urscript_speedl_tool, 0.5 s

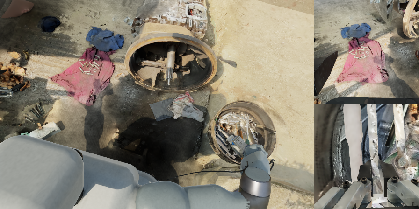R 429 1335 69, -12 97 20, 76 -4 65, 11. L -584 844 324, 48 59 65, 81 0 -59, 101. Camera 1389, 0 97 24, 100 0 0

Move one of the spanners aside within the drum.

speedl(in_tool([-0.002, 0.000, 0.009, -0.01, -0.01, -0.01]), a=5) # right
rq_move(191) # right
speedl(in_tool([0.000, 0.000, 0.000, 0.00, 0.00, 0.00]), a=5) # left
rq_move(0) # left
